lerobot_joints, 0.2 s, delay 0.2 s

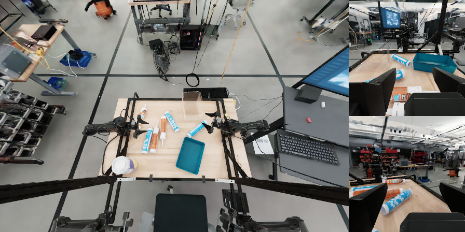R joints 7 11 2 16 29 -5, 62 -222 220, 40 91 11, 92 -40 2, 80. L joints 6 6 6 -4 8 -1, -4 218 195, -4 -100 -6, -100 4 2, 57. Camera -296 -1 1031, 42 1 -91, 1 -100 -1
{"right_j1.pos": 7.0, "right_j2.pos": 10.6, "right_j3.pos": 1.6, "right_j4.pos": 16.3, "right_j5.pos": 29.0, "right_j6.pos": -4.6, "right_grip.pos": 100, "left_j1.pos": 5.9, "left_j2.pos": 5.6, "left_j3.pos": 5.7, "left_j4.pos": -4.2, "left_j5.pos": 7.7, "left_j6.pos": -0.7, "left_grip.pos": 71}

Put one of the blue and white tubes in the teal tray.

{"right_j1.pos": 7.0, "right_j2.pos": 10.6, "right_j3.pos": 1.6, "right_j4.pos": 16.3, "right_j5.pos": 29.0, "right_j6.pos": -4.6, "right_grip.pos": 100, "left_j1.pos": 10.3, "left_j2.pos": 20.7, "left_j3.pos": 17.5, "left_j4.pos": -21.7, "left_j5.pos": 18.0, "left_j6.pos": 36.7, "left_grip.pos": 70}
